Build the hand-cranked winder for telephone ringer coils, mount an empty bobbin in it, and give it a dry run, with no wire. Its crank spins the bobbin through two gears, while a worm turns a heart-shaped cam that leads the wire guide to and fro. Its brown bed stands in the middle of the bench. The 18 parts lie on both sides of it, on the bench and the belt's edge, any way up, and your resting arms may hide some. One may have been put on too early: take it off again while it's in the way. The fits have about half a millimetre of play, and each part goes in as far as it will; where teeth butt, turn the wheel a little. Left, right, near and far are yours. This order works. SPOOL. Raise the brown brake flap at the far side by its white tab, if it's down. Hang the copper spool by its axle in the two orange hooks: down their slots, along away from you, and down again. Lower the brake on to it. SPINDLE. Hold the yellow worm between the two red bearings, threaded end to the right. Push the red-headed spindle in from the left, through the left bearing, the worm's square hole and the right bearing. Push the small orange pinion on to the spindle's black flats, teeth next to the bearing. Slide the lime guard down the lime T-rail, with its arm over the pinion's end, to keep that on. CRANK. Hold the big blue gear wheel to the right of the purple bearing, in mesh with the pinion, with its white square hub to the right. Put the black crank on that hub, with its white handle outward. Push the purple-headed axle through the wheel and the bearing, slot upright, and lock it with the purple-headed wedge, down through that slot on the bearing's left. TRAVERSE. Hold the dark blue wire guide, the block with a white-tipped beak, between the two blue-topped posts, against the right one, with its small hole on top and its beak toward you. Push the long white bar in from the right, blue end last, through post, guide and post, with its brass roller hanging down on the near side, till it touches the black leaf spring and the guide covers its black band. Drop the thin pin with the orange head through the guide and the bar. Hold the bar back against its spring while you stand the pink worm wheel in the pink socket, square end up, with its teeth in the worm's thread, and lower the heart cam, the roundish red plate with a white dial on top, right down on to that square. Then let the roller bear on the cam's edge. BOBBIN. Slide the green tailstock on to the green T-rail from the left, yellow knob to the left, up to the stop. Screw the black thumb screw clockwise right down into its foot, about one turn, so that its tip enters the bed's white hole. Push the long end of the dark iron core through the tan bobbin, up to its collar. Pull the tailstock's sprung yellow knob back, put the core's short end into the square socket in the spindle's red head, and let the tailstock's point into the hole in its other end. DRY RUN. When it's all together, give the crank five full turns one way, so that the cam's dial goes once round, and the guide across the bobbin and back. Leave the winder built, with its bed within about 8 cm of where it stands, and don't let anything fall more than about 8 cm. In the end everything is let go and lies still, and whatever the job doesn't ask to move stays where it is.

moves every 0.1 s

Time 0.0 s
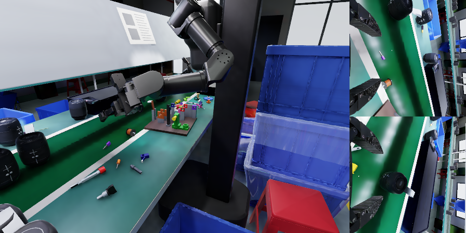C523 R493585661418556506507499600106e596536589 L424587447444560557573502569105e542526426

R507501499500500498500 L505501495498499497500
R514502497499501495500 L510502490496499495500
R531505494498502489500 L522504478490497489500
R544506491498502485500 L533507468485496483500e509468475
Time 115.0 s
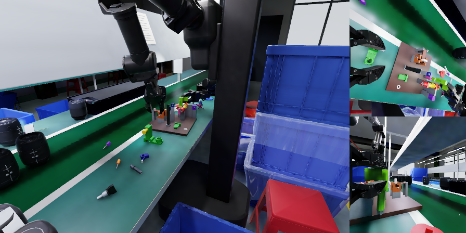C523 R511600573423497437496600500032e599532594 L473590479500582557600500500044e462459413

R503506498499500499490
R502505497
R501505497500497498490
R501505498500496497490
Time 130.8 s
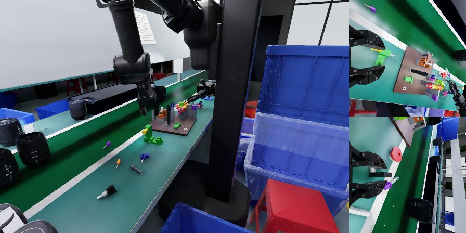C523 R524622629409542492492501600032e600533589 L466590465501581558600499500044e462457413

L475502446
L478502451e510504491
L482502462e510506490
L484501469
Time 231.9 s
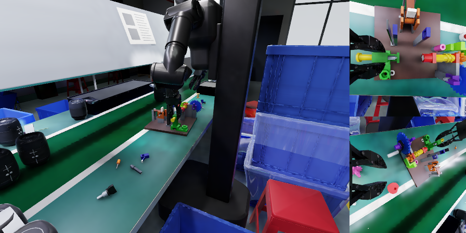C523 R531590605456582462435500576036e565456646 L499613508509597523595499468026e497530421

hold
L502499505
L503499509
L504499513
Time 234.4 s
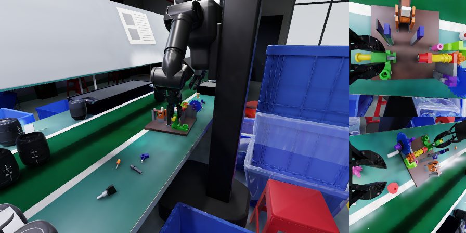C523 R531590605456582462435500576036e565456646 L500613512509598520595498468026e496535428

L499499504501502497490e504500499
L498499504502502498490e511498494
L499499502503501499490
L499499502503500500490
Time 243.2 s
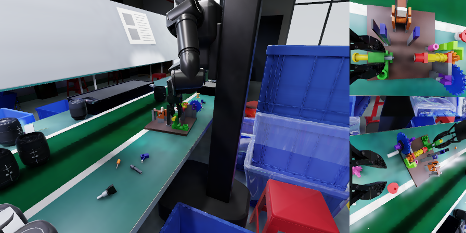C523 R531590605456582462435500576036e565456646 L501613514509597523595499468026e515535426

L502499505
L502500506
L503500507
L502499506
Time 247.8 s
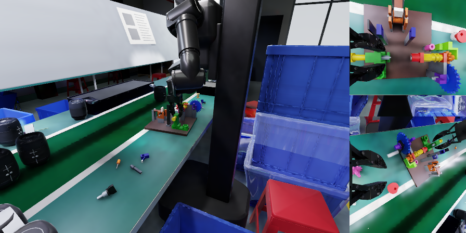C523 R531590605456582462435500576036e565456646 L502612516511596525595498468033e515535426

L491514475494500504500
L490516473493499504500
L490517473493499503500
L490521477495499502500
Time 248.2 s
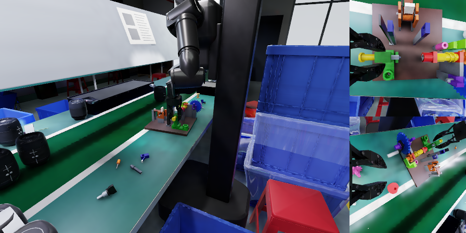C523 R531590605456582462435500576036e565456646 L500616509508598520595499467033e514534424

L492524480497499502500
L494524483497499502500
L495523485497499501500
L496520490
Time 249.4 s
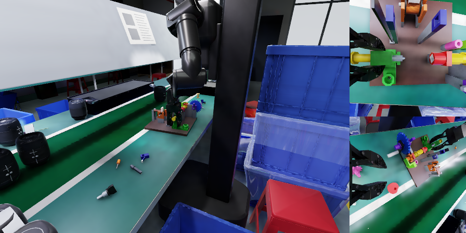C523 R531590605456582462435500576036e565456646 L499626508506598518595500468034e516535426

L500507496
L501507495
L501507494
L500507494
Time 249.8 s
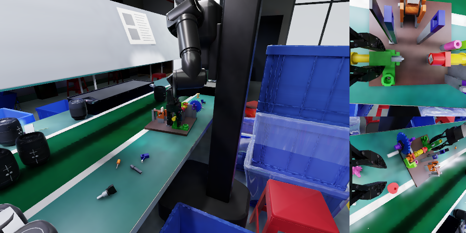C523 R531590605456582462435500576036e565456646 L499625509506598518595500468034e516535426

L500507494
L501507494
L501507494
L500507493
L500507493
L500507493
L500507493
L500507493
L500507493
L500507493
L501505494
L501502494
L502498496
L500495497
L498497502
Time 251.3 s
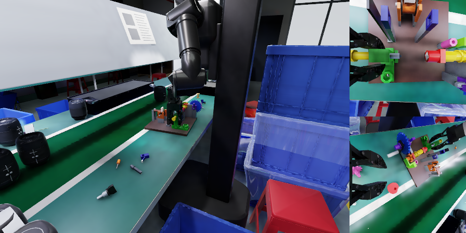C523 R531590605456582462435500576036e565456646 L501623510507598518595499468034e516536427

L499500504
L499502504
L499504501
L498505497
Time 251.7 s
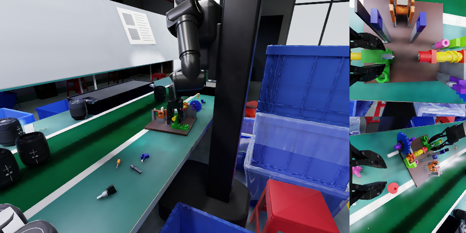C523 R531590605456582462435500576036e565456646 L502622514507598518595499468034e516538430

L497505494
L496505493
L495505493
L495505493
L496505493
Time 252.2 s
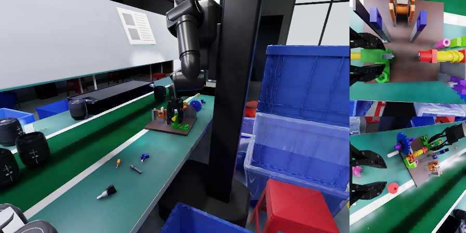C523 R531590605456582462435500576036e565456646 L502623513507598518595499468034e516538430

L496504495
L497502497
L498501498
hold
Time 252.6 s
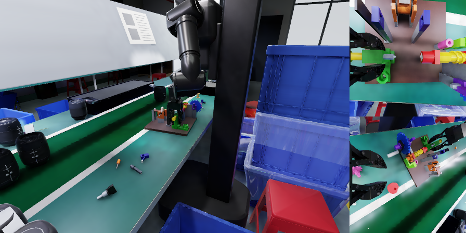C523 R531590605456582462435500576036e565456646 L501623512506598517595499468034e516538430

hold
hold
L499500500500500500465
L500500500500500500465
L501500500500500500475
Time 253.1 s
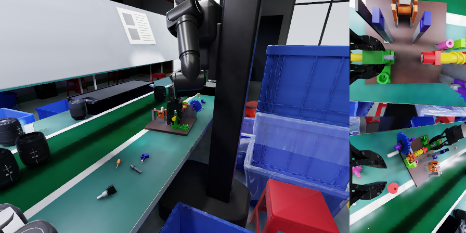C523 R531590605456582462435500576036e565456646 L501623512506598517595500468026e516538430

L501500500500500500475
L501500500500500500475
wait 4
L501500501
L501500502
L502500503
L502500504
L502500503
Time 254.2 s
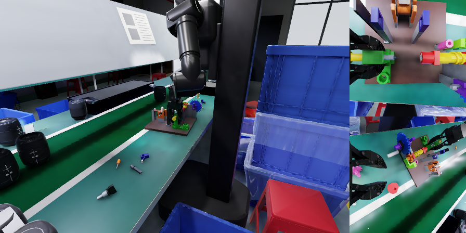C523 R531590605456582462435500576036e565456646 L501623513506598516595500469026e516538431

L501500502
L501500502
L501500502
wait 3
L501500501500500500514
L501500501500500500513
L500500500500500500511
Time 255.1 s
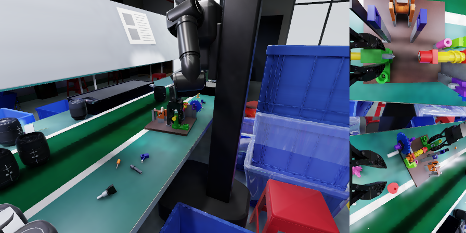C523 R531590605456582462435500576036e565456646 L502623514506598517595499468035e516538431

L498500499500500500505
L498500499
L498500499
hold
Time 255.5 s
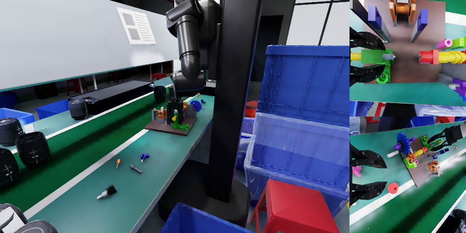C523 R531590605456582462435500576036e565456646 L501623513506598517595499468037e516538431

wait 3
L500493499
L499487498
L499473496
L498462494
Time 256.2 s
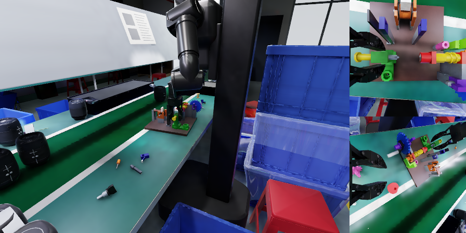C523 R531590605456582462435500576036e565456646 L501616511506599516595499469037e514537429

L499462496
L499466497e503497496
L500476498e510498497
L502486498
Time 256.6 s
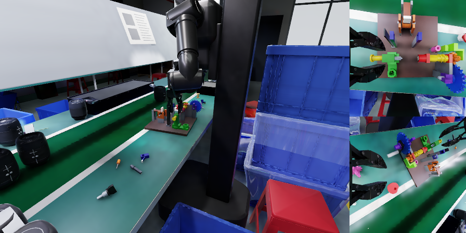C523 R531590605456582462435500576036e565456646 L500603510506598516595500468037e514536427

L502494499
L501498500
hold
hold
L498501493499501501500
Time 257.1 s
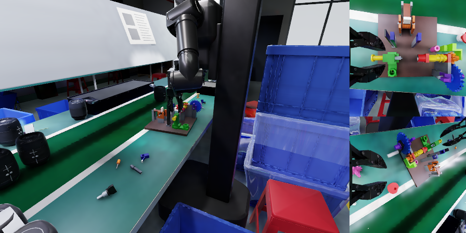C523 R531590605456582462435500576036e565456646 L499602510506598516595500468037e514535426

L494501487497502502500
L486503473495506505500
L478504462493508508500e490479473
L472505449491510510500e485470467
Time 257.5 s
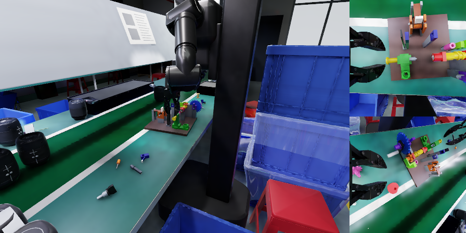C523 R531590605456582462435500576036e565456646 L493604497498600508591505459037e509529419

L470506443490511511500
L468505440489513512500
L467505441490515512500
L466503447491520513500
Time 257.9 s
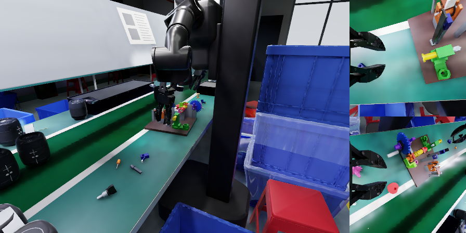C523 R531590605456582462435500576036e565456646 L478606474480598497579515440037e498512406

L465501452491524513500
L474501468494523509500
L481500481496521506500
L489498493498516503500
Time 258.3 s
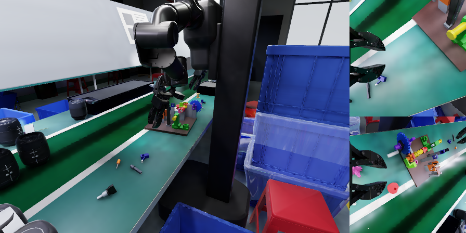C523 R531590605456582462435500576036e565456646 L468605464467594499554518418037e487496401

L494499496499511502500
L496500499500507501500
L498500499500505500500
L494499498499511501500
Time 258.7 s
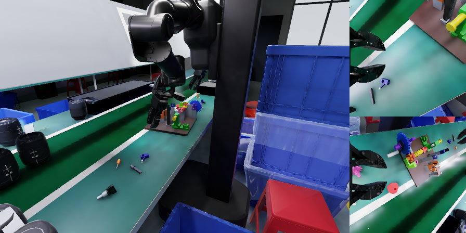C523 R531590605456582462435500576036e565456646 L466605463466594504543519412037e482490401

L489498497499517502500
L483501483498518501500
L481504470496517499500
L482505460494511498500
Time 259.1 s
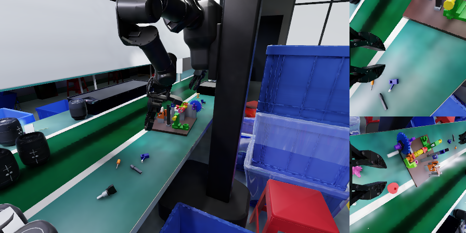C523 R531590605456582462435500576036e565456646 L461606456468594509521516404037e474478403

L484506456494506498500
L489506464495503498500
L493506472496500499500
L496504483
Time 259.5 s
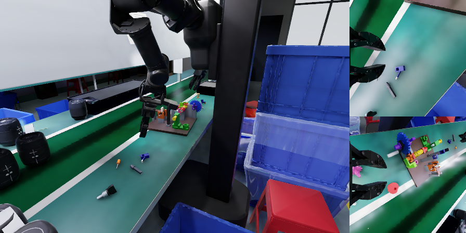C523 R531590605456582462435500576036e565456646 L458608443471596505518511402037e470471405

L498502487498500499500
L497503480497499498500
L493505471496499498500
L488508454495497498500
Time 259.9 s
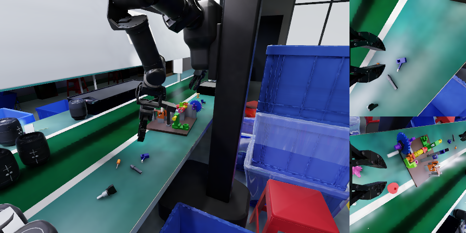C523 R531590605456582462435500576036e565456646 L457610434474597501520506402037e469469406

L486509442494495497500
L482507434494493498500
L479506434496492499500
L476504432497490500500
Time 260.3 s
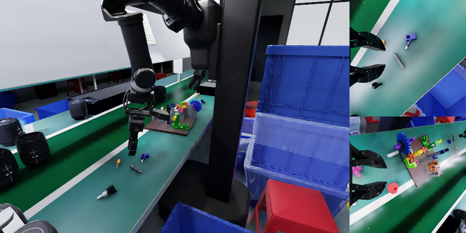C523 R531590605456582462435500576036e565456646 L450613409478597493531500405037e468466407

L474501433497488501500
L474499437498487501500
L476500442499487502500
L480499452499489502500
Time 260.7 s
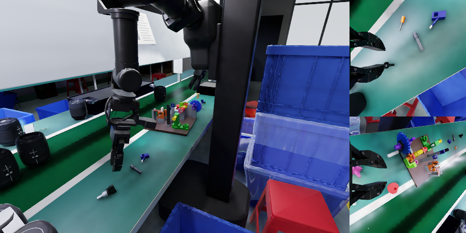C523 R531590605456582462435500576036e565456646 L441613385479597488548499412037e469467406

L484499462499491502500
L488500475500495501500
L491500484500497501500
L495500493
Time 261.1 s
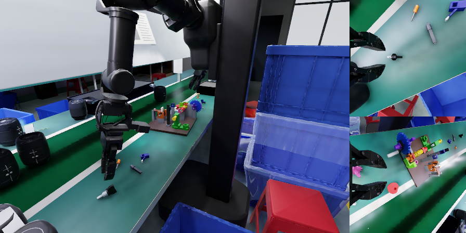C523 R531590605456582462435500576036e565456646 L438613375479597486554499416037e471470405

L497500498
hold
hold
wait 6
L503506502
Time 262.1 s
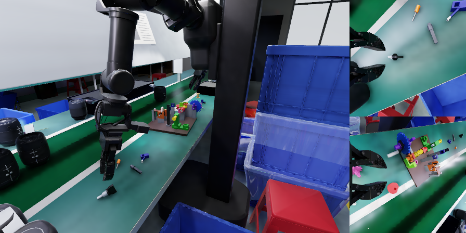C523 R531590605456582462435500576036e565456646 L438614375478597486554500416037e471471405

L506511504
L510523507500501500500
L513532509
L509533505500501500500
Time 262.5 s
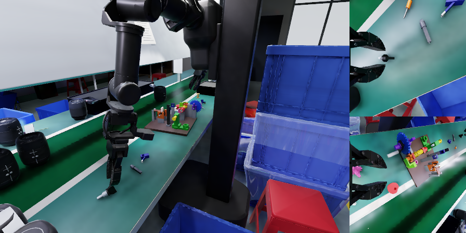C523 R531590605456582462435500576036e565456646 L442624379478597487553500415037e474479403

L501529499
L495519496
L494512498
L496504498
